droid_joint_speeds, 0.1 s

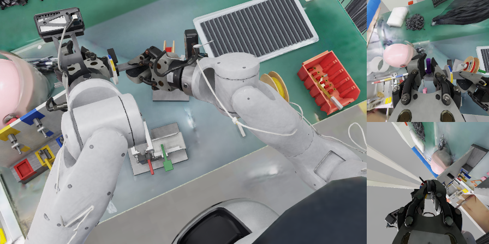R joints -68 -76 75 -118 72 49 -41, 521 -93 272, 81 43 -40, -55 32 -77, 7. L joints 23 -80 -35 -95 69 36 -76, 575 -14 334, 83 -15 -54, -29 -94 -18, 10. Camera 224 2 891, 20 -16 -97, -62 -78 0

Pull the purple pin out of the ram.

[0.00, 0.00, 0.00, 0.00, 0.01, 0.00, 0.00, 1.00, -0.19, -0.12, -0.07, 0.21, -0.14, -0.17, -0.05, 1.00]
